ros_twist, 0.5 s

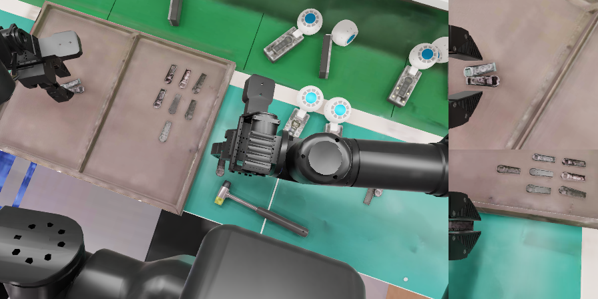R 264 99 93, 1 29 -96, 12 -95 -29, 15. L 316 535 48, 9 7 -99, -86 -49 -12, 44. Camera 143 52 862, 16 6 -98, 31 -95 -1

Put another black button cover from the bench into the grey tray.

right_twist: {linear: {x: -0.036, y: 0.260, z: -0.052}, angular: {x: 0.41, y: 0.08, z: -0.25}}
right_gripper: {position: 0.008}
left_twist: {linear: {x: 0.005, y: -0.006, z: 0.000}, angular: {x: -0.02, y: -0.02, z: 0.05}}
left_gripper: {position: 0.044}
